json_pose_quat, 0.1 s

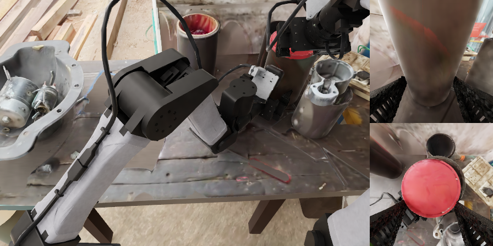R 411 -243 183, 53 3 -84, 7 -100 0, 90. L 428 -223 58, 73 -68 -7, -68 -73 0, 87. Camera -85 -8 548, 62 3 -79, 3 -100 -1
{"right": {"position": [0.411, -0.243, 0.183], "rotation": [0.007, -0.960, -0.034, -0.279], "gripper": 0.090}, "left": {"position": [0.428, -0.223, 0.058], "rotation": [0.248, 0.681, -0.268, 0.635], "gripper": 0.087}}

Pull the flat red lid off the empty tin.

{"right": {"position": [0.412, -0.241, 0.188], "rotation": [0.013, -0.960, -0.040, -0.277], "gripper": 0.080}, "left": {"position": [0.426, -0.217, 0.056], "rotation": [0.248, 0.685, -0.269, 0.631], "gripper": 0.094}}
